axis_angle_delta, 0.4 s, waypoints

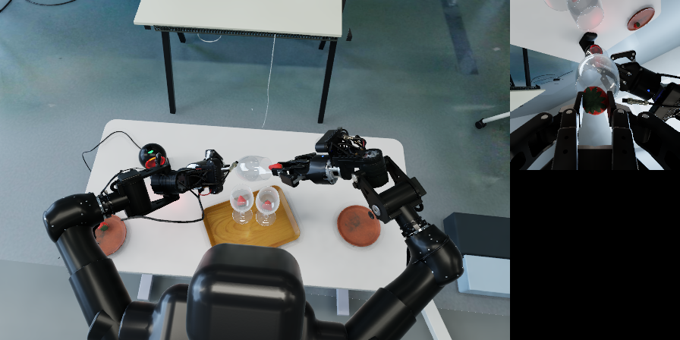R 436 -67 378, 23 79 -57, -80 48 35, 30. L 479 90 266, 57 -40 -71, -81 -18 -55, 10. Camera -41 -29 1293, 45 3 -89, 10 -100 2

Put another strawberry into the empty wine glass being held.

right position: 0.1 0.6 0.4; rotation: 0.09 -0.71 0.70 0.3; gripper: 2.1
left position: 0.0 -0.4 0.4; rotation: 0.80 -0.36 -0.49 0.3; gripper: 0.0
